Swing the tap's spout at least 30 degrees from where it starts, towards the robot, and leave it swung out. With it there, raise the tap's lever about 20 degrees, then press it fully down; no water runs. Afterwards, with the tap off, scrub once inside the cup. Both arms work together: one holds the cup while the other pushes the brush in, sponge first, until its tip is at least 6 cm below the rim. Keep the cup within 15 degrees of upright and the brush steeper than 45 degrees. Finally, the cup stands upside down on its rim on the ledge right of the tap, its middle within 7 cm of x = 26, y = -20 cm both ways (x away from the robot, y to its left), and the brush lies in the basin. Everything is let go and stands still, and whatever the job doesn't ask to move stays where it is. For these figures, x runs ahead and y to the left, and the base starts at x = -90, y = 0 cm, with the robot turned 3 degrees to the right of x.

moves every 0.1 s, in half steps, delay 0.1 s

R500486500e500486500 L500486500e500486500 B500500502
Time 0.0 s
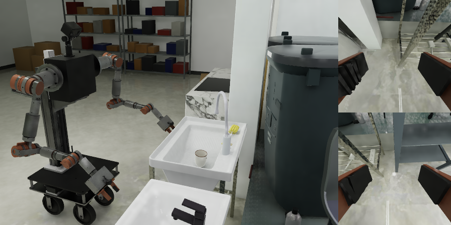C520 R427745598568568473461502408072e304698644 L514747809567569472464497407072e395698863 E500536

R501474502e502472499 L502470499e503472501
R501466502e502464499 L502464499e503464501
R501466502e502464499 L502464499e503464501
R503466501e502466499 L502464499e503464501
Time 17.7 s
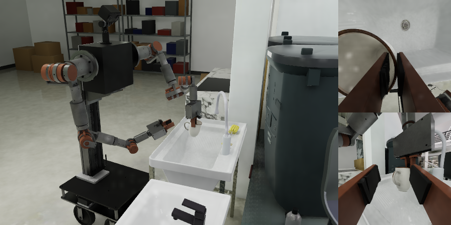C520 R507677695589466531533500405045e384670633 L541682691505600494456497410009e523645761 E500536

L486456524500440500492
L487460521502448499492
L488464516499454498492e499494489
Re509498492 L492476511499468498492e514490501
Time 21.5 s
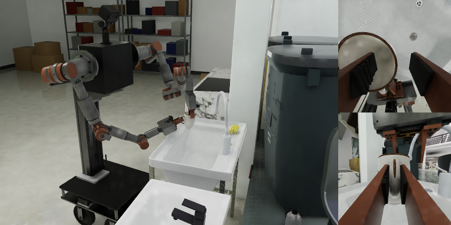C520 R524673701590465527529498404012e402663641 L538668697509600499510498401046e520644757 E500536

L504434503496506500500e545462498
L516452512482526496500e563482547
L530476525470544492500
L532486532467546494500
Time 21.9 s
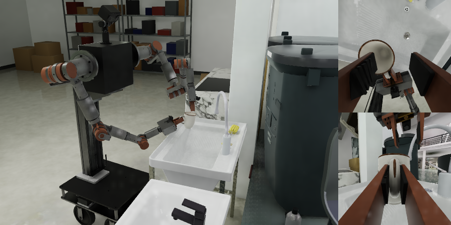C520 R524673701590465527528498404012e402663641 L539657698509599487495487401046e527641761 E500536

L530488533467548494500
L532488537467550494500
L531488538469548494500e521518614
L531488538467546494500
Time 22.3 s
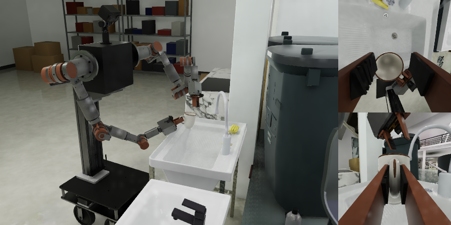C520 R524673701590465527528498404012e402663641 L545654704502591459457463417046e534646784 E500536

L532490537467548494500
L532490537468548495500
L534486536468546493500
L534488527465540487500
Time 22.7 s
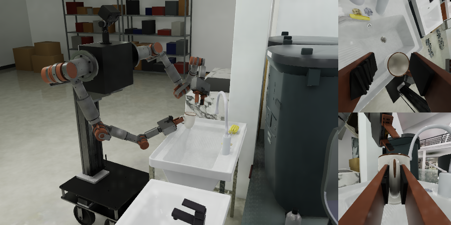C520 R524673701590465527528498404012e402663641 L551651711486577438429449452046e535649805 E500536

L539490520463536484500
L542494509460528479500
L545494498458522475500
L548496491456516470500
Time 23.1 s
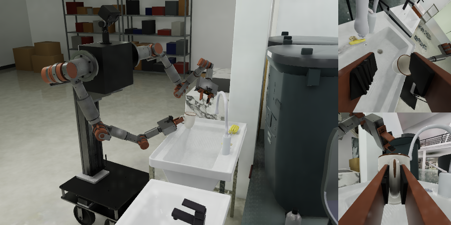C520 R524673701590465527529498404012e402663641 L560649714479559422413453488046e531651815 E500536

L553496484452510467500
L549498482454510466500
L549496482452510467500
L544494484458510471500
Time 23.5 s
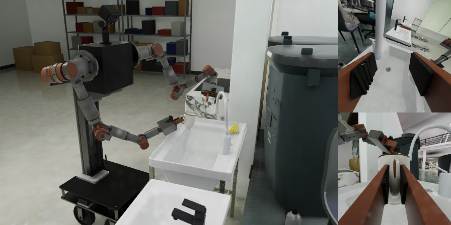C520 R524673701590465527529498404012e402663641 L571648711482532407403478511046e524656814 E500536

L539494487463508475500
L526496490475506484500
L517496493486504492500
L508496498493502495500
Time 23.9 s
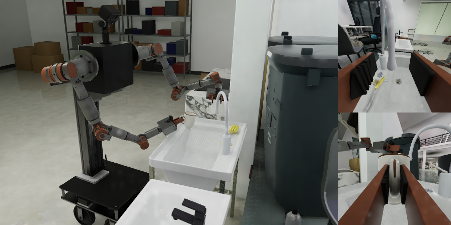C520 R524673701590465527529498404012e402663641 L578647708480513403402498520046e524657808 E500536

hold
hold
hold
L499500489
L497502479
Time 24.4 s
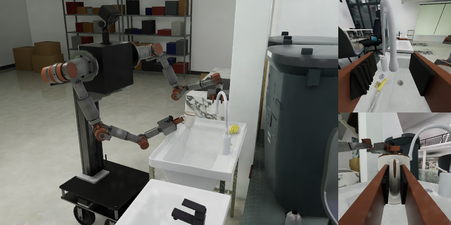C520 R524673701590465527529498404012e402663641 L579647708480511403402500520046e524656807 E500536

L492504457500500500493
L491506439500502500493
L478506441500500500490
L468502447500498500492
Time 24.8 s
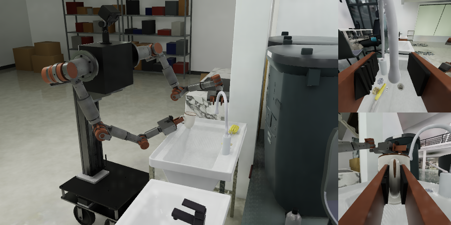C520 R524673701590465528529498404012e403663641 L577648698480511403402499520038e523657802 E500536

L452500463498494501492
L439500477500490500493
L434504477500490500500
L437500474500488500500
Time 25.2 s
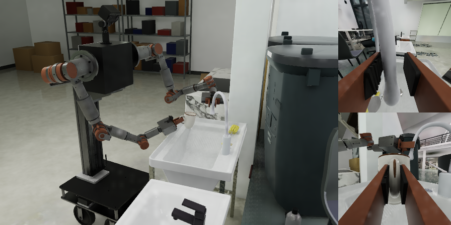C520 R524673701590465527529498404012e402663641 L567648690486511402401500514029e513663798 E500536

L437502469500488500500
L439502465500490500500
L443500461498490501500
L448502460500490500500
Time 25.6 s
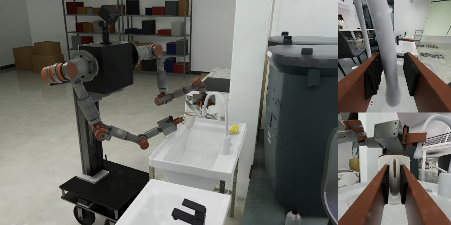C520 R524673701590465527529498404012e402663641 L555648683495511401400500505028e498669794 E500536

L463500470501494502500
L478500480500496500500
L488500491e497502511
L496500497e508500518
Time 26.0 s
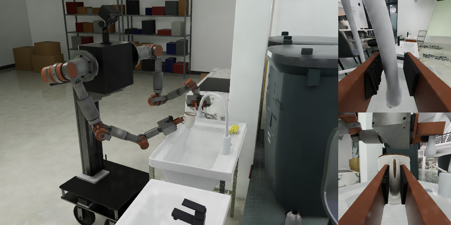C520 R524673701590465527528498404012e402663641 L548648677500511401400500500028e489670790 E500536

hold
hold
L498500501500500500516
L500500500500500500516
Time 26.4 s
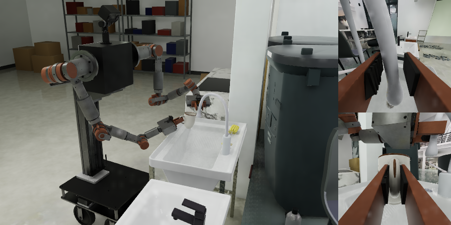C520 R524673701590465527528498404012e402663641 L548648677500511401400500500034e490671792 E500536

hold
hold
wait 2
L502498512
L505496525
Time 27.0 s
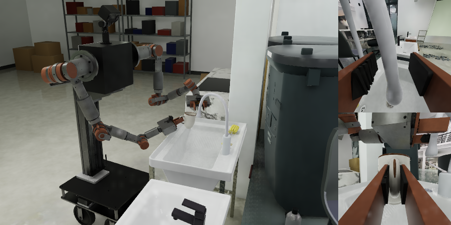C520 R524673701590465527528498404012e402663641 L547648677500511401400500500044e490671793 E500536

L510494547
L515492567e516502560
L546504552507502501500e556488551
L574518529516506500500
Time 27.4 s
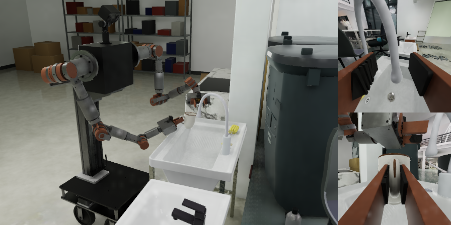C520 R524673701590465527528498404012e402663641 L550647687499511401400499501044e494670800 E500536

L598520511521508497500
L612524499525510495500
L609526478525510495500
L602528462526510497500
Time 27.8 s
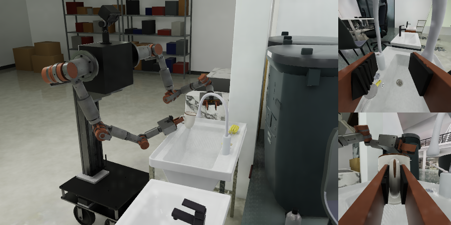C520 R524673702590465528529498404012e403663641 L571654690493528404400500507044e517660802 E500536

L585528448526512497493
L573530441524510498493
L551516456517506497500
L530506472511504499500
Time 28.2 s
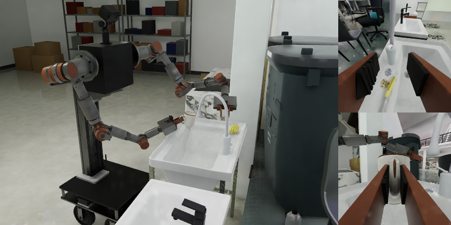C520 R524673701590465528529498404012e403663641 L588661680487545412401499515039e537644790 E500536

L513504486
L503498496
hold
hold
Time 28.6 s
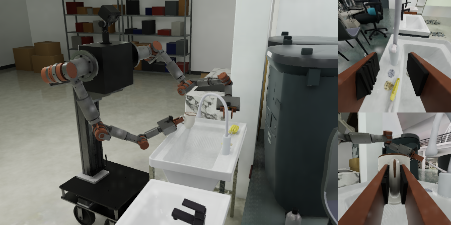C520 R524673701590465527528498404012e402663641 L591662676485548414401499516039e541639785 E500536

L500506491
L499510482
L496518464
L495526450
L492526454500500500495
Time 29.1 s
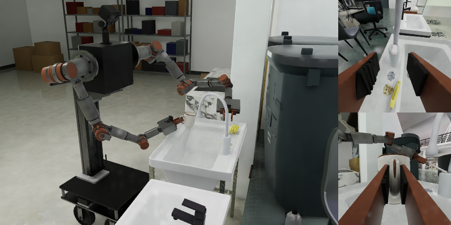C520 R524673701590465527529498404012e402663641 L590666671485548414401499516039e540638781 E500536

L492520461500500500495
L494514469500502500491
L496508477500500500491
L498502488500500500491
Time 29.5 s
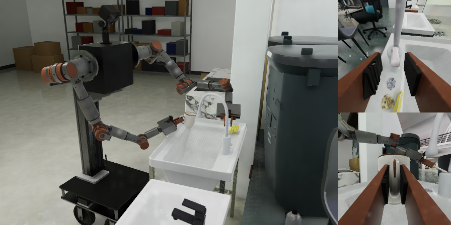C520 R524673701590465527529498404012e402663641 L589670663485549414401499517029e540636775 E500536

L498500497498500501491
L500500500498500501491
L498500501500500500491
L500498500500500500492
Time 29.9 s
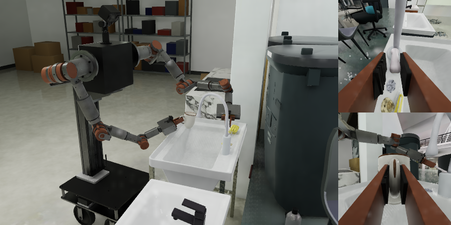C520 R524673701590465527529498404012e402663641 L589670662485548414401500517016e540635774 E500536

L500500500500500500493
L500500500500500500495
L500500500500500500495
L500498500500500500495
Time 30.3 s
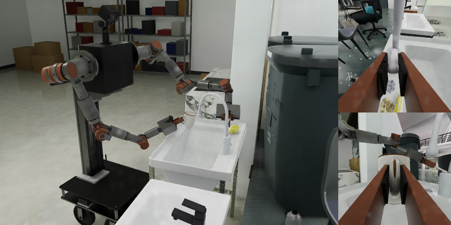C520 R524673701590465527529498404012e402663641 L588670662485548414402499517013e540635774 E500536

L500498500500500500506
hold
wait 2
L499498498508500498500
L499494494515500494500
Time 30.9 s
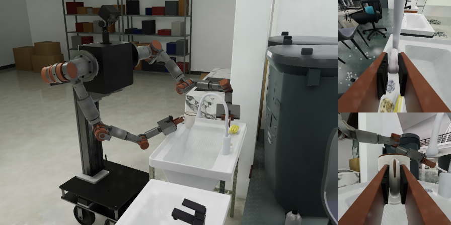C520 R524673701590465527529498404012e402663641 L588670662485549414401500517013e540635774 E500536

L497488490523500492500
L496486489529500491500
L494484485530500488500
L494482485530500488500
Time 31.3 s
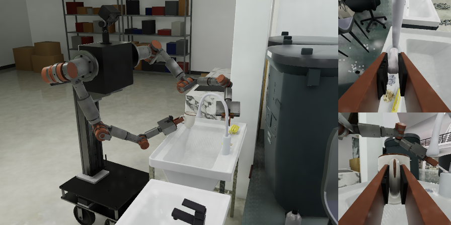C520 R524673701590465528529498404012e403663641 L588668660489565425401503517013e542630770 E500536

L495488487524502489500
L498488488517502490500
L496492493510500497500
L499496498
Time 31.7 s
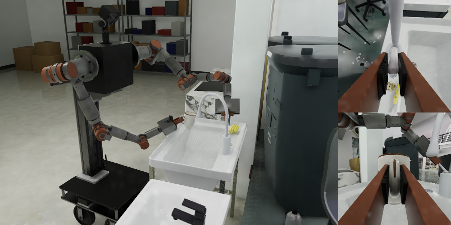C520 R524673701590465528529498404012e403663641 L587667659493577437402506518013e543623764 E500536

hold
hold
L501502502492500502500
L503504505487500505500
L504510511479500507500
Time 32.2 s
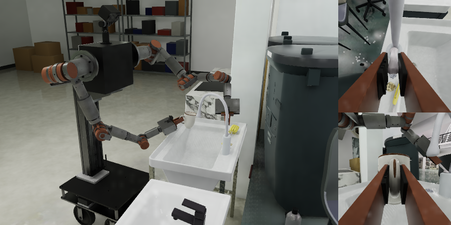C520 R524673702590465528529498404012e403663641 L587667659493575435402506518013e543624765 E500536

L505510513472500511500
L504516516472500511500
L503514514472500511500
L502514512473500513500
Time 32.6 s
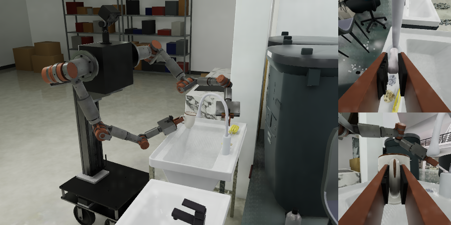C520 R524673702590465528529498404012e403663641 L588669661488560421402502517013e541632772 E500536

L504512511475498512500
L502510508482498508500
L502508503487500505500
L501504502492500502500
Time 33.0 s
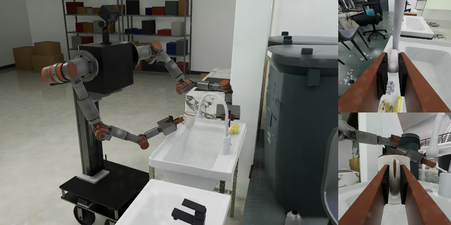C520 R524673701590465528529498404012e403663641 L588670662484544412401498517013e539636774 E500536

hold
hold
hold
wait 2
L501500502500500500520
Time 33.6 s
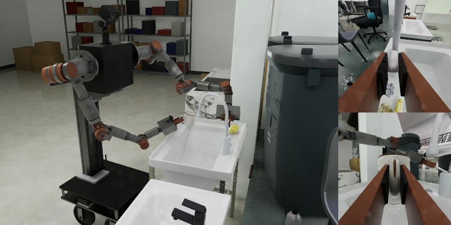C520 R524673701590465528529498404012e403663641 L588670662484541410401498517013e539636774 E500536

L501500502500500500520
L500500500500500500505
hold
hold
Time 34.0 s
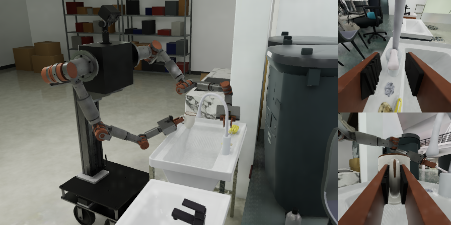C520 R524673701590465528529498404012e403663641 L588671662484542411401498517033e539636775 E500536

hold
L502492512
L506486527
L508484546507502496500
L507484562512502493500
L506502559528506480500
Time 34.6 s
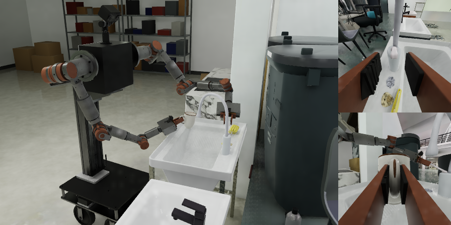C520 R524673701590465527529498404012e402663641 L590668669484544412402499518033e540638780 E500536

L496524550544512468500
L496530550549512465500
L491526546548512467500
L493528545548512467500
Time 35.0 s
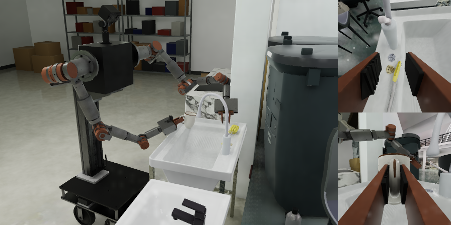C520 R524673702590465528529498404012e403663641 L589673682491573433405513527033e543636786 E500536

L496530546550514466500
L500546525550514466500
L508560502550512466500
L504548491537510475500
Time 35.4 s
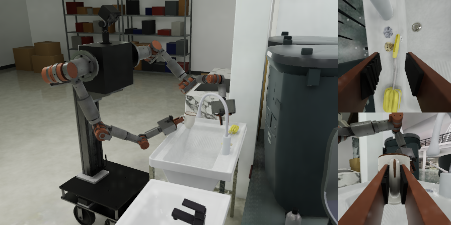C520 R524673702590465528529498404012e403663641 L590683690509593465413524543033e546632782 E500536

L503536485525508484500
L502520492511504491500
L497502495
hold
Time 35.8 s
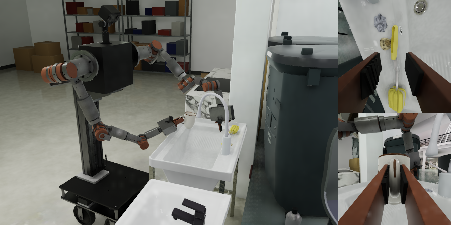C520 R524673701590465527529498404012e402663641 L589689687517596480418525552033e544629772 E500536

hold
hold
L503510498
L507522496
L510540494
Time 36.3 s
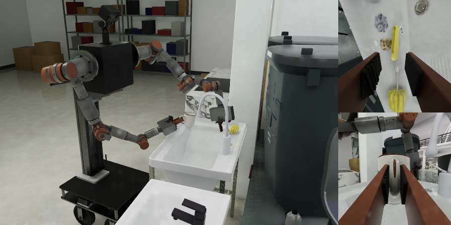C520 R524673701590465527528498404012e402663641 L590691687517596479418526551033e544629771 E500536

L516554491501502502500
L511548491503502501495
L507538492502500499495
L503530494
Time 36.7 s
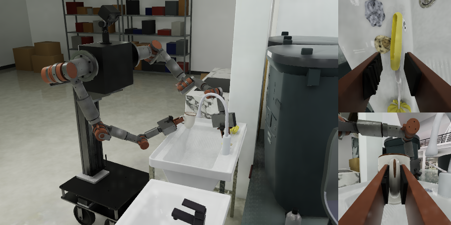C520 R524673701590465527528498404012e402663641 L593701686517597480418525552030e543629768 E500536

L503524498
L501510497500500500471
L499502498500500500471
L500500500500500500486
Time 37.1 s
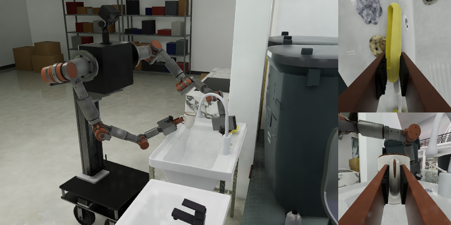C520 R524673701590465527528498404012e402663641 L594705685517597480418525552014e541629766 E500536

L500500500500500500487
L500498500498500501488
L500498500500500500488
hold
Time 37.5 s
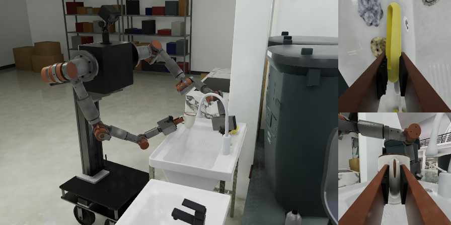C520 R524673701590465527528498404012e402663641 L593705685517596480418525552013e541629766 E500536

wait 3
L499488503
L498476505
L496452514495500503490
L496430525494500506490
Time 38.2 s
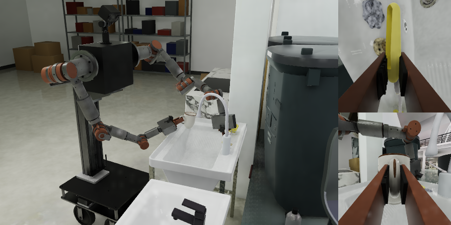C520 R524673701590465527528498404012e402663641 L593701685517596479419525553013e543629768 E500536

L502410536485502511490
L505398545477500515490
L505394550475500516490
L505394554475500516490
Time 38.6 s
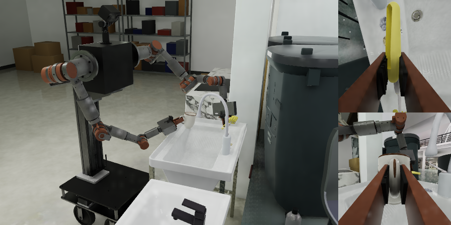C520 R524673701590465527528498404012e402663641 L592681693507594467417524550013e548629782 E500536

L492396543475500516490
L479396532476500518490
L462398519474500519490
L447398507473500517490
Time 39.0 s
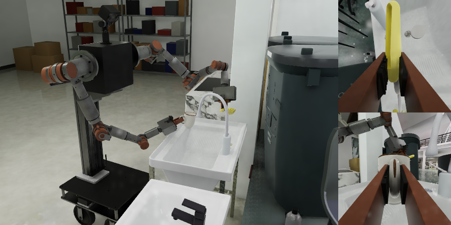C520 R524673701590465527529498404012e402663641 L589658702494586450414521546013e551628795 E500536

L442402503474500519490
L438402500474500519490
L436398501472500520490
L436398501472502520490
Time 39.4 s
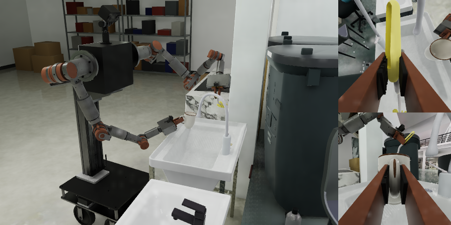C520 R524673701590465527529498404012e402663641 L575636702482573434411516542013e550630799 E500536

L439404502473502517490
L437404503471500518490
L443420505465500527490e466542492
L451438507459502530490e451560491
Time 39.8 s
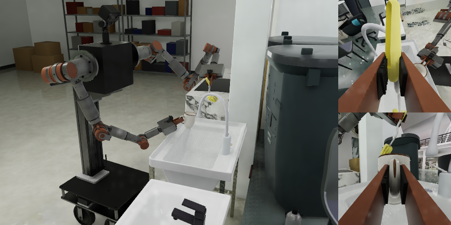C520 R524673701590465527529498404012e402663641 L562616703471553420409511540013e547634800 E500536

L458450510454502533490
L461460513452500536490
L462474514453502538490
L462480514453502538490
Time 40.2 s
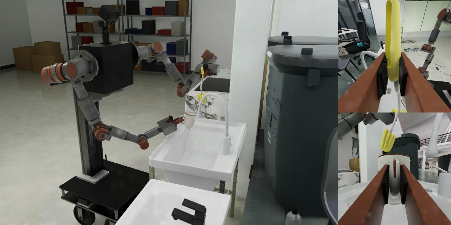C520 R524673701590465527529498404012e402663641 L552605705462513409408501539013e532649798 E500536

L469504510464500530490
L473530506475500521490
L486522503488500511490
L497506499
